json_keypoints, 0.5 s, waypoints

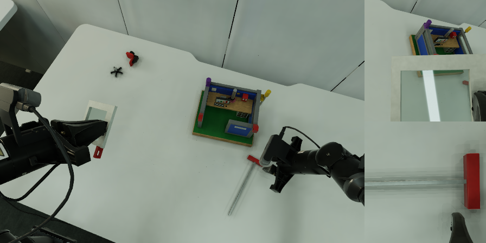R 396 -197 46, 10 32 -94, 97 -23 2, 33. L 262 188 360, 72 -42 -56, -15 -87 46, 7. Camera 164 -1 733, 38 13 -92, 31 -95 0
{"right": {"points": [384.1, -236.2, 158.7, 369.8, -191.2, 45.2, 421.8, -203.2, 46.4]}, "left": {"points": [176.1, 238.4, 426.9, 260.4, 176.8, 366.3, 264.3, 200.1, 354.0]}}

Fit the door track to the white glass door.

{"right": {"points": [387.6, -227.4, 130.7, 373.2, -182.5, 17.2, 425.5, -194.4, 18.5]}, "left": {"points": [176.1, 238.4, 427.6, 261.0, 179.4, 365.8, 264.0, 196.9, 356.5]}}
